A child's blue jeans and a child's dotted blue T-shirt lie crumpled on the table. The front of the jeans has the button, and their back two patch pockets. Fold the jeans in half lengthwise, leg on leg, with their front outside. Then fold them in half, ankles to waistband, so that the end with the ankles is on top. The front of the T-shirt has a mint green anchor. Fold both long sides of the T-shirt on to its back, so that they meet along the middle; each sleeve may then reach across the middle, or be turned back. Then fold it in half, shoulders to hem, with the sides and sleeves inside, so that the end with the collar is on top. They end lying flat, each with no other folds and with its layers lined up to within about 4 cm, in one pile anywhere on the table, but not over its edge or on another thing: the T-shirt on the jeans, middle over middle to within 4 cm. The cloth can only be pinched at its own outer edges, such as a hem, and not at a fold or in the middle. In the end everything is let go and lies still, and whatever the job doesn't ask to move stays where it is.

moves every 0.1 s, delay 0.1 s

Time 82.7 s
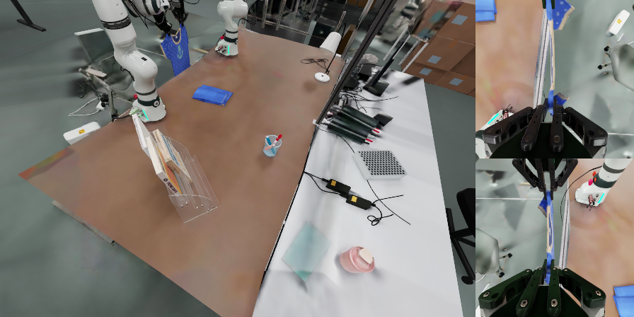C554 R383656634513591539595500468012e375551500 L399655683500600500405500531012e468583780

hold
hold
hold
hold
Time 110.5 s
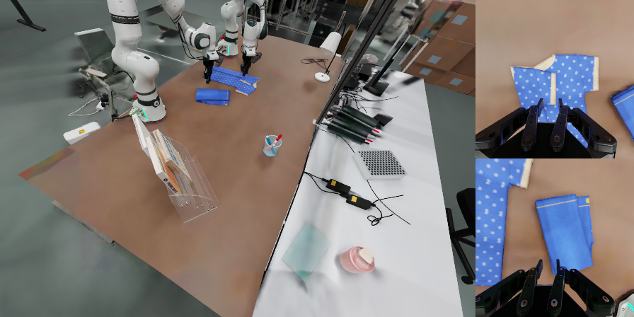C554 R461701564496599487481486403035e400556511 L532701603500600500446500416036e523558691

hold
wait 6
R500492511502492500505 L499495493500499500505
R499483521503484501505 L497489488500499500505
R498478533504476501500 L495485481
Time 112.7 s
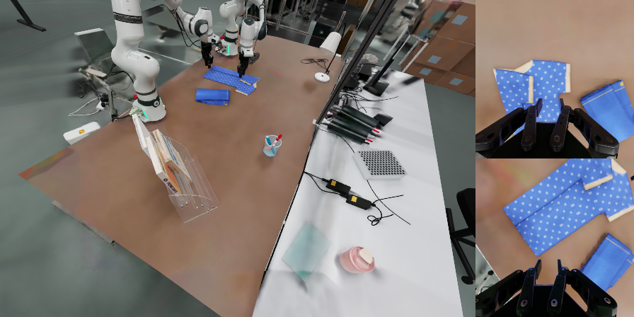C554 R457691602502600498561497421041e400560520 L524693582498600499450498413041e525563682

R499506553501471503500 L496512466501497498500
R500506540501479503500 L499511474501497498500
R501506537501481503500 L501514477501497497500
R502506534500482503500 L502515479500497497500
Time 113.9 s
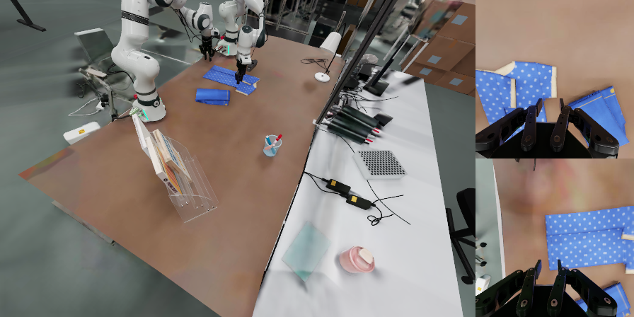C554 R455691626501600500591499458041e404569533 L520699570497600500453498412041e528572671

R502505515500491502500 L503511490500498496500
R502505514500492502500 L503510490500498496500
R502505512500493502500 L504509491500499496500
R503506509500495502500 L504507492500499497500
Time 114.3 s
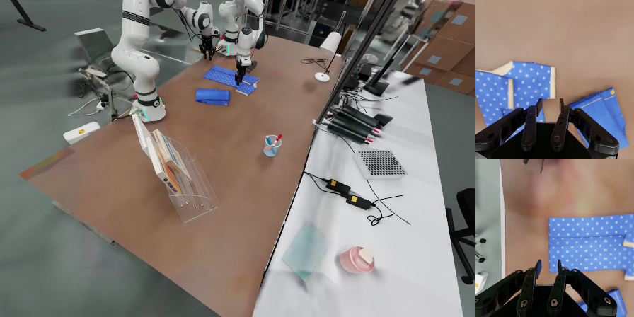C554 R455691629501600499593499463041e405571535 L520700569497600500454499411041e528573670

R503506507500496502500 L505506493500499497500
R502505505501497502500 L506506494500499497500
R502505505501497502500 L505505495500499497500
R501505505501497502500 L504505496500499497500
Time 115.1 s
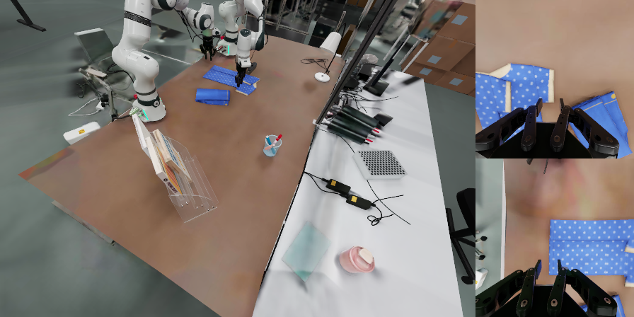C554 R456693630500600500594500466041e406572536 L521702567500600500455500411041e528575668

hold
R498499500
R499499499
R499499498
R499499498
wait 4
L500511501
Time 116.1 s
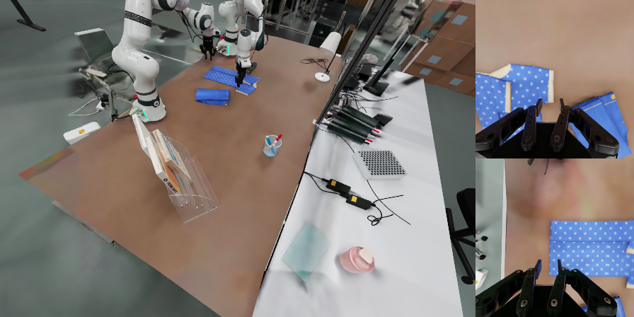C554 R456693631500600500594501466041e407573536 L521702567500600500455500411041e528575668

L500521501
L500522500
L498526498
L497526496
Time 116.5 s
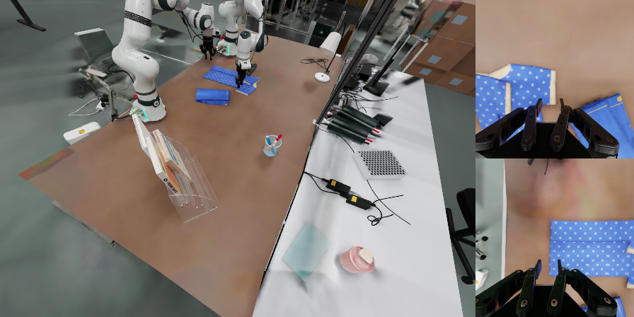C554 R456693631499600500594501466041e407573536 L522706568501600502454502411041e528576667

L497524494
L497521493
L497518493
L498515492
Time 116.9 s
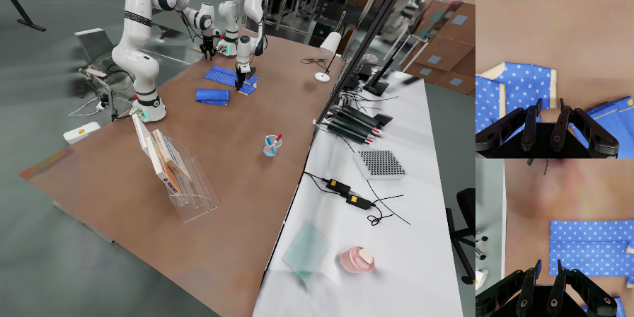C554 R456693631499600500594501466041e407573536 L522713569500600502454502411041e529579664

L498514492
L498513492
L498511492
L498510492
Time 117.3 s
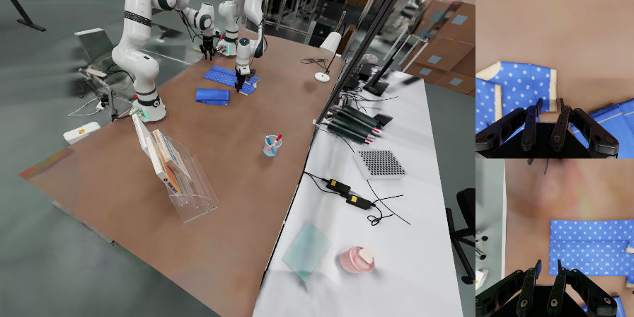C554 R456693631499600500594501466041e407572536 L522715569501600502454502411041e529580663

L499510492
L499509492
L498507492
L498505492
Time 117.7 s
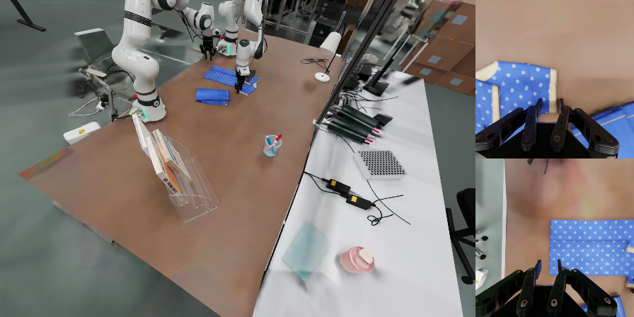C554 R456693630499600500594501466041e407572536 L522717569500600502454502411041e529581663

L498505492
L498505492
L498505493
L497505493
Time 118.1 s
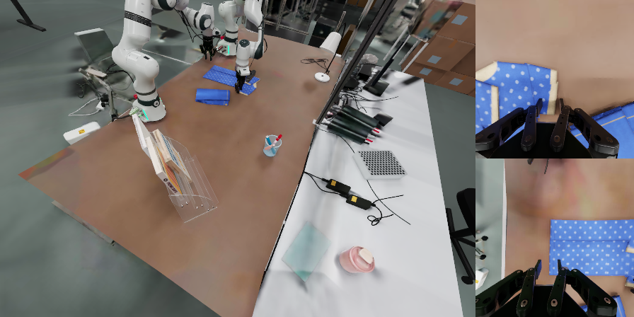C554 R456693630499600500594501466041e407572536 L522717568501600501455502411041e529581662

L497504494
L497504495
L498504495
L498505496
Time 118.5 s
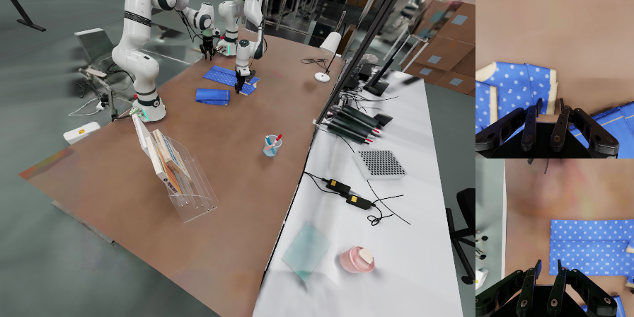C554 R456693631499600500594501466041e406572536 L522717568501600501455501411041e529581662

L498504496
L498504497
L498504497
L498505497
L498505498
L498505498
L498505498
L499505499
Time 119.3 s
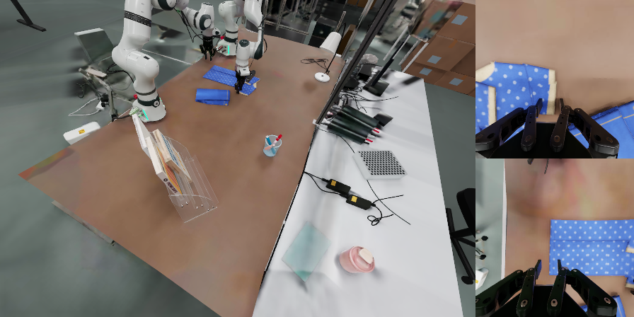C554 R456693630499600500594501466041e406572536 L521717567501600500455500411041e529582662

L500505501
L501505501
L501505501
L501502501501499501460
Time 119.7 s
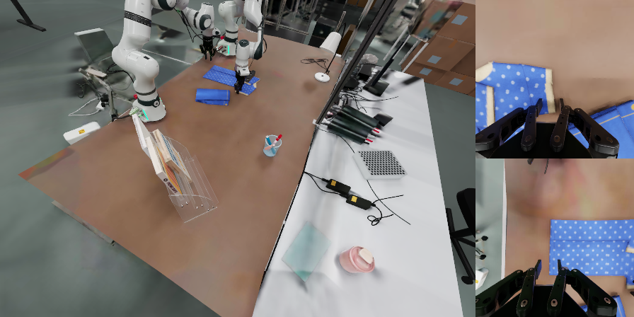C554 R456693630499600500594501466041e406572536 L521717566501600499454500411041e528582662

L502500501501499501460
L501500501500499501462
L499501499500500501470
L499502503501500501471
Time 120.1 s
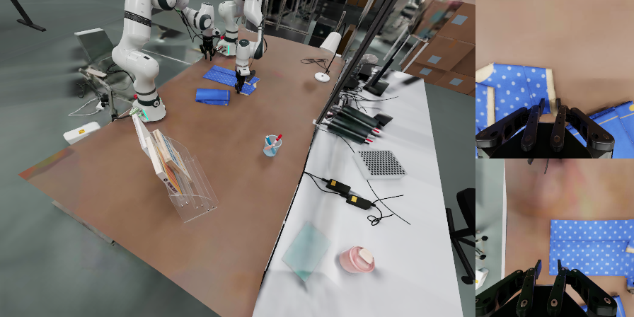C554 R456693631499600500594501466041e406572536 L522716565501600499455499411029e528582662

L499503506502500501472
L501503507502500501477
L503503509502499501484
L504503510503499501488
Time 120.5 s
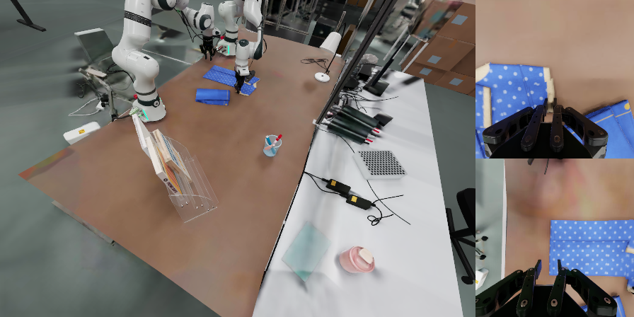C554 R456692631500600500594501466041e406572536 L521716564500600498455498411012e528582662

L504502510503499501488
L504502510503499501488
L503502510
L503502510
L503502510
L503502510
L504478514
L505455519
L510435531
L512419541
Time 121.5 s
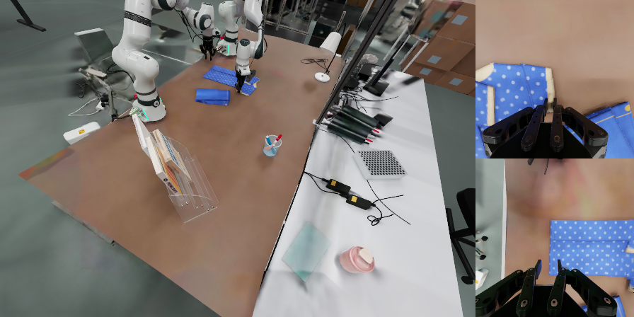C554 R456692631500600500594501466041e406572536 L522713565499600499457499410012e528580663

L509432538
L509442545501503498490
L507452550501503499490
L507461554
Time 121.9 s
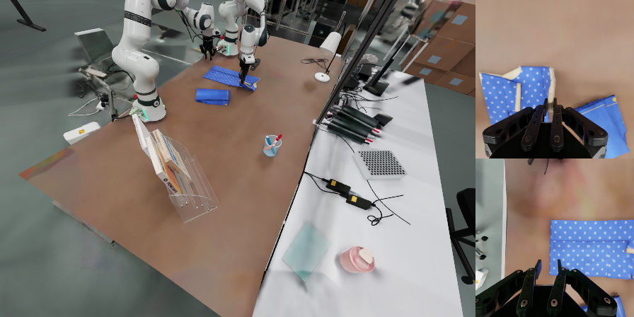C554 R456692631500600500594501466041e406572536 L527697572500600499457499410012e526569674

L510465557
L512470558
L512474559
L512481558
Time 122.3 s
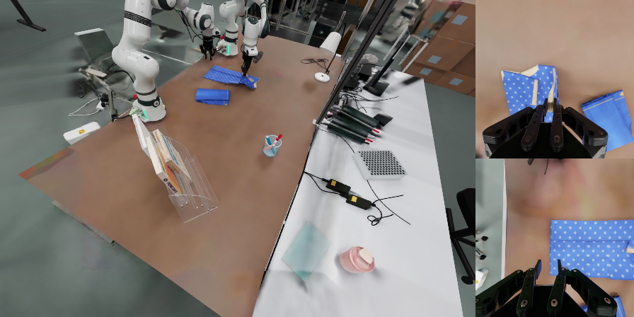C554 R456692631500600500594501466041e406572536 L531690585498600501457500410012e522561684

L512487557499502498490
L512495556499502498490
L511501555499502498490
L508512545498502498490
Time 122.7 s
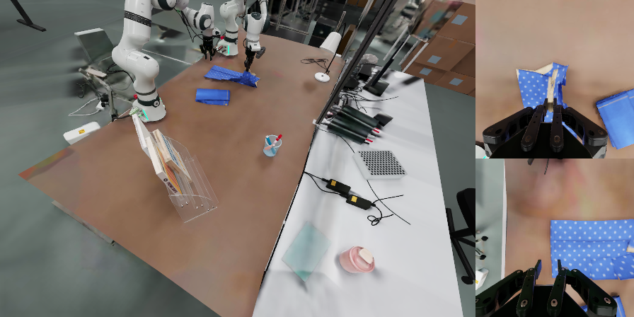C554 R456692631500600500594501466041e406572536 L536689601498600501457501410012e517555693

L506520535498502498490
L500530520
L498536508
L494539494
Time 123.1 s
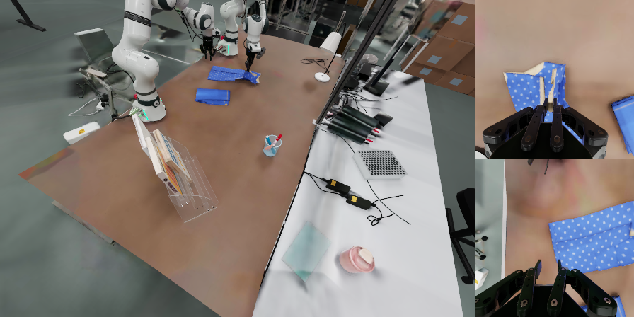C554 R456692631500600500594501466041e406572536 L538697609499600500456500410012e517555694

L490541483
L488534478
L487530478
L486530489503501502490
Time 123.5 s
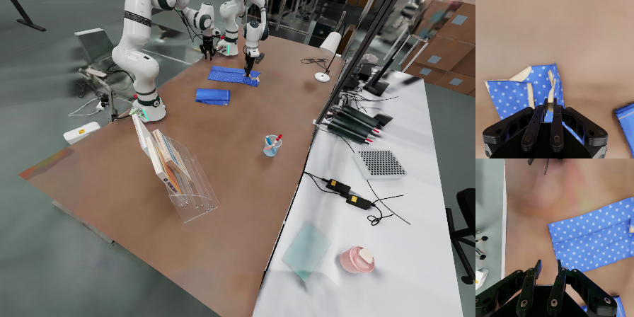C554 R456692631500600500594501466041e406572536 L538703603502600497456498410012e522558689

L486531498504501503490
L488531507505500503490
L489531512505500503490
L488530516506500503519
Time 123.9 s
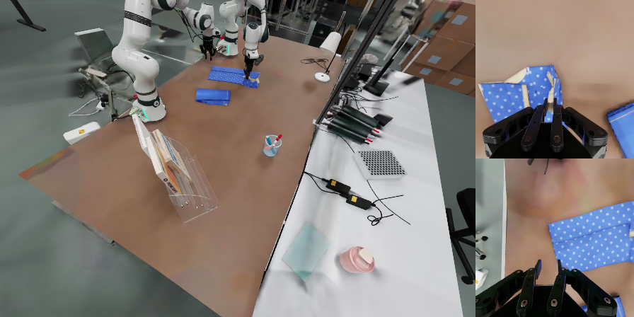C554 R456692631500600500594501466041e406572536 L537704596503600495456497410012e524561685

L487529517506501504519
L487529518506501504518
L490519511504501503509
L496482502501501500505
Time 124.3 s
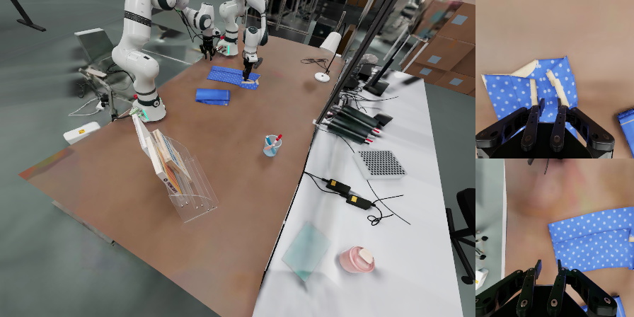C554 R456692631500600500594501466041e406572536 L535711601499600500456500410030e525562683

L500448497499501499505
L500447496
L500455501500502498500
L499471506500503498500
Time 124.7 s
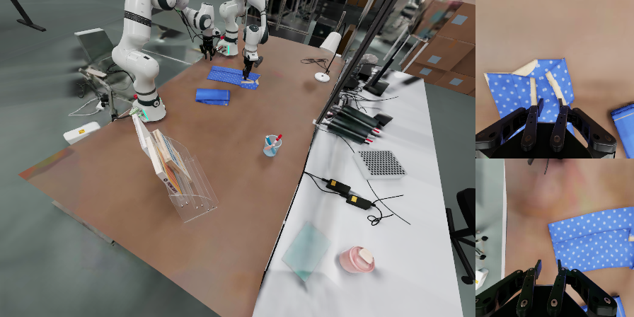C554 R456692631500600500594501466041e406572536 L535703599499600499457499410035e524561685

L497484508
L496490509
L496492509
L497491507
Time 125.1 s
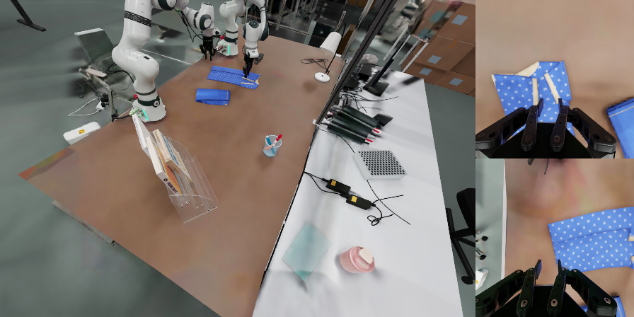C554 R456692631500600500594501466041e406572536 L535701599500600499456499410035e522559687

L498491505
L499493503
L500496501
hold
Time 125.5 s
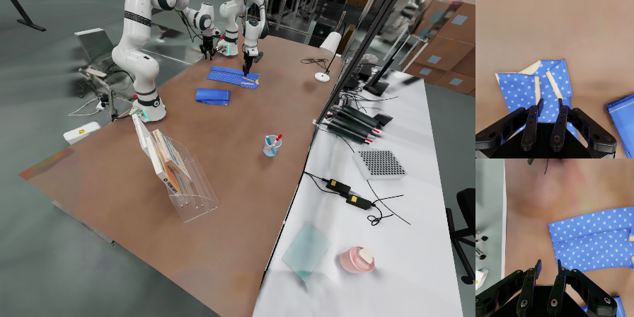C554 R456693631499600500594501466041e406572536 L534699601500600500455500411035e520557689

L500502499
L500503499
L500503498
L500502498
L500502497
L500502497
L500502497
L500502497
L498505495500492500505
L497508493500485500505
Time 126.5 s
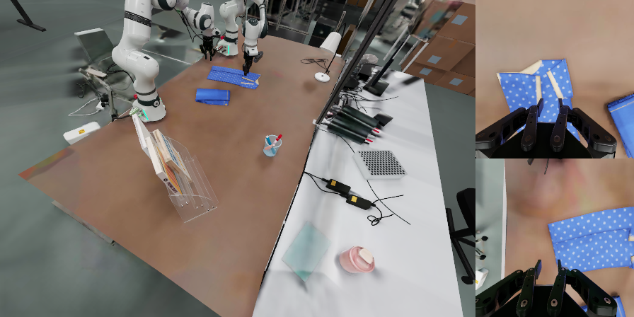C554 R456693631500600500594501466041e406572536 L534699601500600500456500410037e520557690

L498507493500486500500
L497507492500485500500
L497507491500484499500
L497507491499484499500
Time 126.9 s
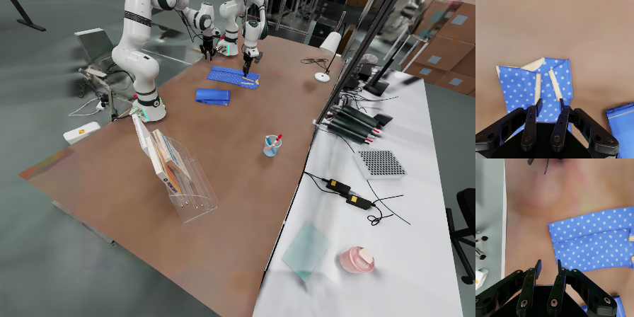C554 R456693631500600500594501466041e406572536 L534701601499600501467500406041e521558688

L497507490499483499500
L497508489499482499500
L498507490499483499500
L498505491499488499500
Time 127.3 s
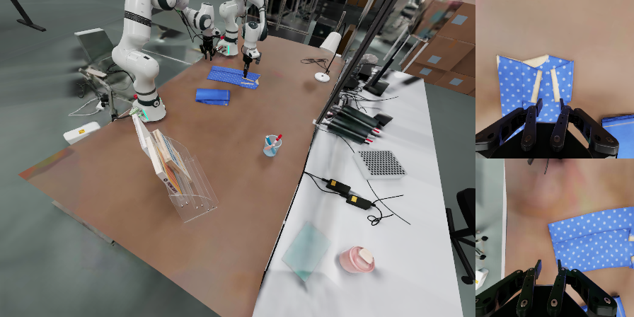C554 R456693631500600500594501466041e406572536 L533702600499600501483501402041e521559687

L499504492499493499500
L500502493499496498500
L500501493499497498500
L501501494499498498500
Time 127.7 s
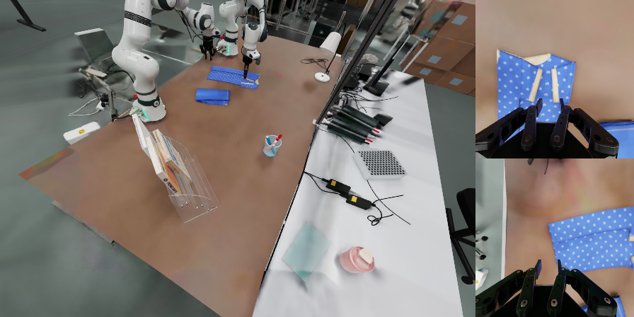C554 R456693631500600500594501466041e406572536 L532703599498600501489501401041e521560685

L501501494
L501501495
L501501497
L502501499
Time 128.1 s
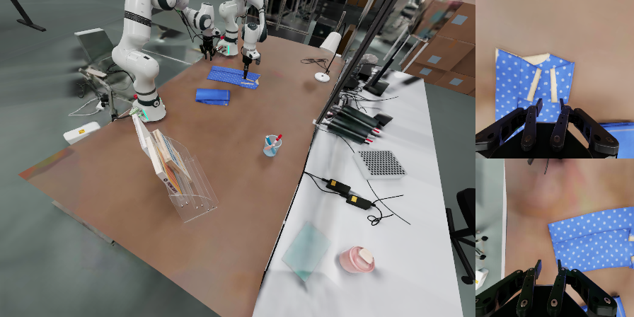C554 R456693631500600500594501466041e406572536 L532703598499600501491501400041e521560685

hold
hold
hold
hold
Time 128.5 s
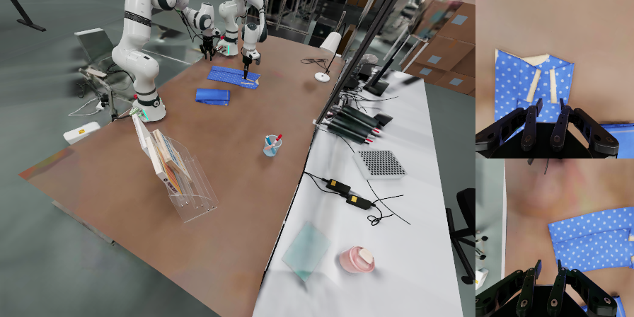C554 R456693631500600500594501466041e406572536 L532704598500600501491501400041e521560684

hold
L499509500500499500500
L500517499499498500500
L499523499
L499523500500498501500
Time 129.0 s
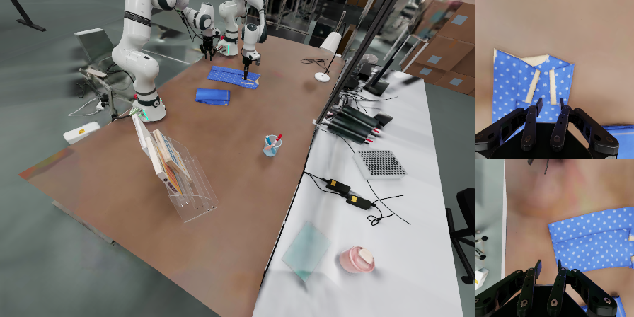C554 R456693631500600500594501466041e406572536 L533706597501600500492500400041e522561683

L498520501
L499516500
L500512498
L500510498500499500500
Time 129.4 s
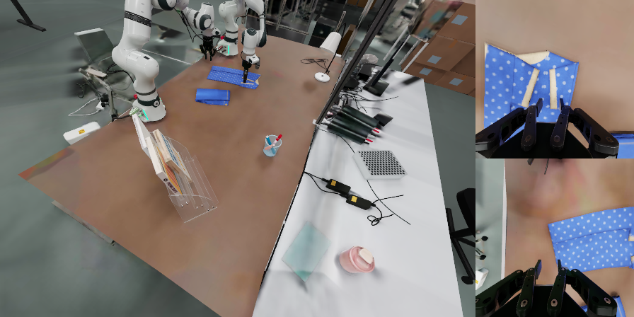C554 R456693631500600500594501466041e406572536 L532712598500600500493500400041e524564680

L500508498
L500508499
L500509499
L500506499
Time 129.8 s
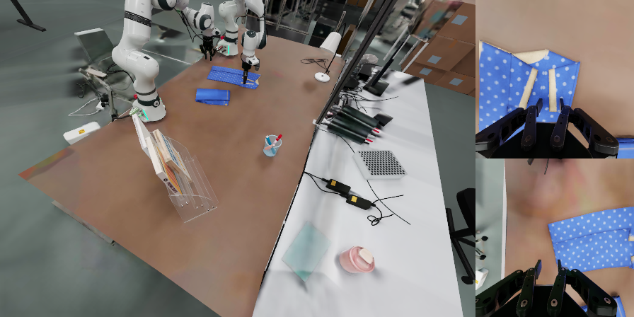C554 R456693631500600500594501466041e406572536 L532715598500600500494500400041e525565678

L500504499
L500502499
L500502499
L500502499
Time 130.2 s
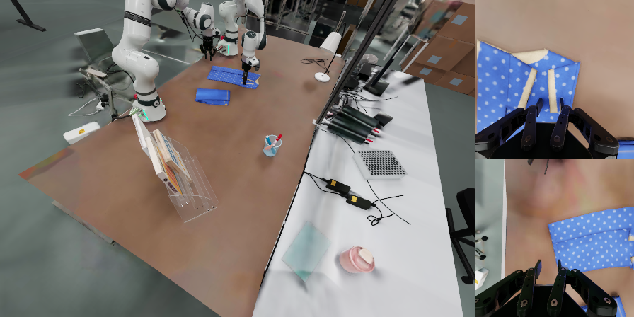C554 R456693631500600500594501466041e406572536 L532715598500600500494500400041e525566677

hold
hold
hold
hold
hold
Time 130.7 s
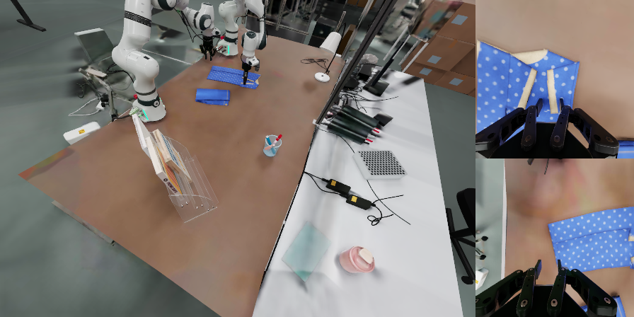C554 R456693631500600500594501466041e406572536 L533716598500600500494500400041e525566677

hold
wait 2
L499501500500500500460
L500501500500500500460
L500501502500500500463
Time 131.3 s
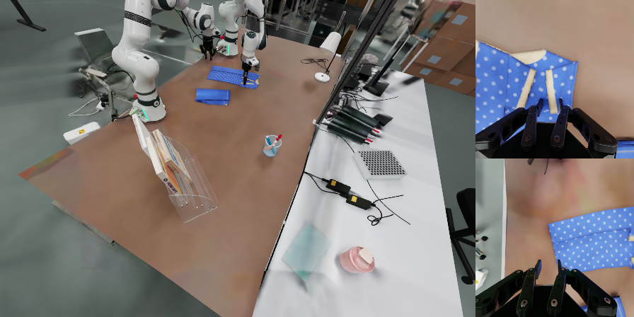C554 R456693631500600500594501466041e406572536 L532715597500600499494499400032e525566677

L501502507502500500473
L501503508502500500482
L500502506501500500488
L500502506501500500488
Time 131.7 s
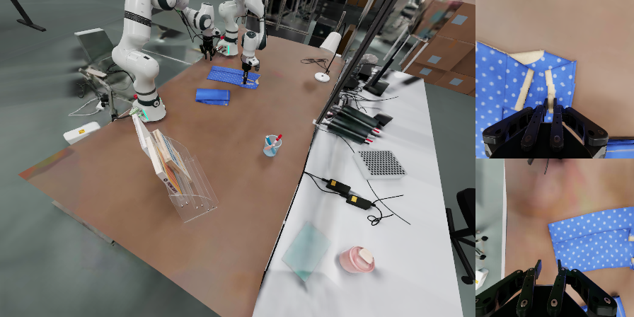C554 R456693631500600500594501466041e406572536 L533715596500600499494499400012e525566677

L500502506501500500488
L500502506
L500502506
L500502506
L500502506
L500502506
L500502506
L500502506
L500478507
L500454507
L500433511
L501416514
L503429516
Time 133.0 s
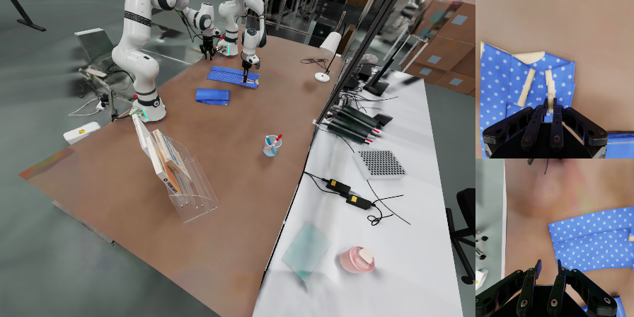C554 R456693631500600500594501466041e406572536 L532708595499600499495499400012e523563680

L504442527
L503456537
L504470549
L507478556
